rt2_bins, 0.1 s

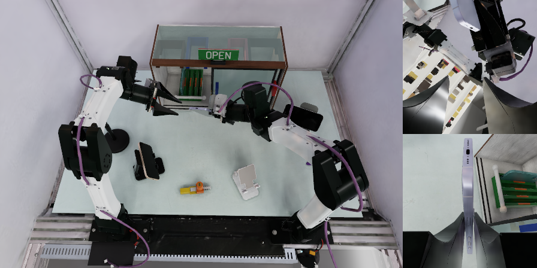R 369 -6 193, 32 88 -34, 88 -15 45, 10. L 335 109 271, -1 -91 -40, 57 -34 75, 39. Camera -169 6 955, 51 2 -86, 2 -100 -2

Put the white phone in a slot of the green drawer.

0 128 128 128 128 128 128 255 134 131 125 127 141 136 136
